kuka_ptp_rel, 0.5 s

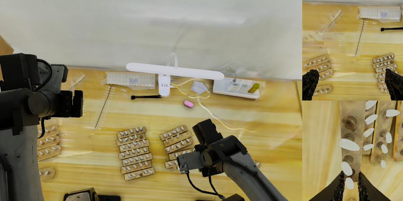R joints 26 71 41 -60 0 -80, 160 -152 58, 1 1 -100, 97 26 1, 20. L joints 13 78 98 -85 6 11, 273 281 292, 43 0 -90, 2 -100 0, 94. Camera 52 34 854, 39 1 -92, 5 -100 1

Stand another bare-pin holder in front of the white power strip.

R: PTP_REL {A1 -0.34, A2 -0.22, A3 -0.20, A4 0.15, A5 -0.24, A6 -0.26}
R: GRIP(10.2)
